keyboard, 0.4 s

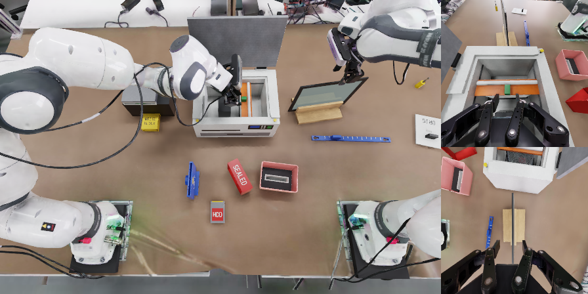R 415 694 505, 1 100 -3, -14 3 99, 55. L 52 807 482, 53 84 -1, -2 0 -100, 40. Camera 938, -2 95 32, 100 2 0

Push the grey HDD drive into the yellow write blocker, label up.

L> a5 r8 x1
